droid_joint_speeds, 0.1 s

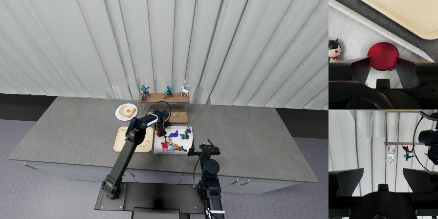R joints 1 4 3 -3 -1 0, 244 -236 276, 100 3 -6, -3 100 -1, 84. L joints -30 149 116 -55 -2 32, 427 13 27, 0 0 -100, 87 49 0, 38. Camera -107 -34 987, 63 2 -77, 2 -100 0

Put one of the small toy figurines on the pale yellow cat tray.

[0.00, 0.00, 0.00, 0.00, 0.00, 0.00, 0.00, 0.03, -0.43, -0.23, -0.19, 0.00, 0.04, 1.00]
